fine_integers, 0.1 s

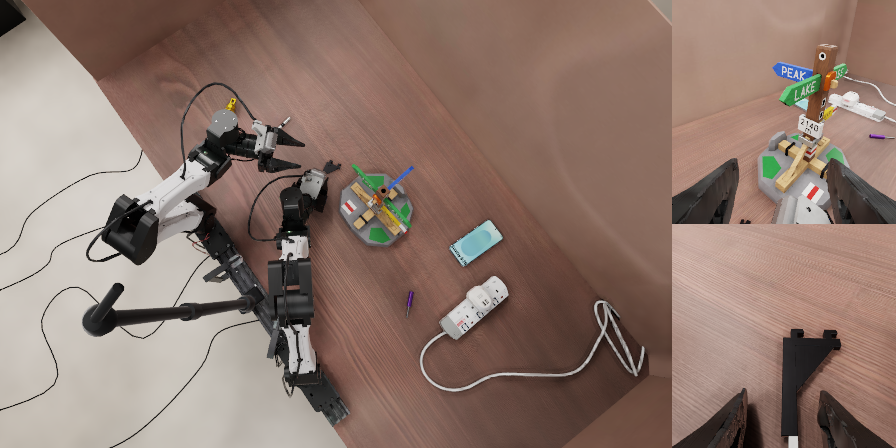R 338 173 15, 75 44 -50, 51 -86 1, 38. L 305 198 238, 71 -70 -10, -70 -71 5, 51. Camera 181 -132 1406, 8 12 -99, 81 -58 0
33756,17261,1461,-24208,-6765,-14087,3793,30543,19817,23823,18652,-7197,16549,5147

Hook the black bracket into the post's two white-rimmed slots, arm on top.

34320,16970,1259,-24224,-6707,-13941,3730,30545,19813,23815,18672,-7196,16547,5238
